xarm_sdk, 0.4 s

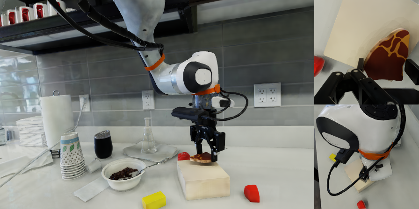R 530 -204 86, -1 0 -100, 58 81 0, 63. Camera -17 -312 333, 88 46 -11, 46 -89 -7
arm.set_servo_cartesian([530.4, -203.7, 85.6, -179.8, -0.6, 144.3])
arm.set_gripper_position(640)

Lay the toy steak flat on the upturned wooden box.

arm.set_servo_cartesian([497.8, -201.6, 90.4, -180.1, 0.0, 143.2])
arm.set_gripper_position(232)
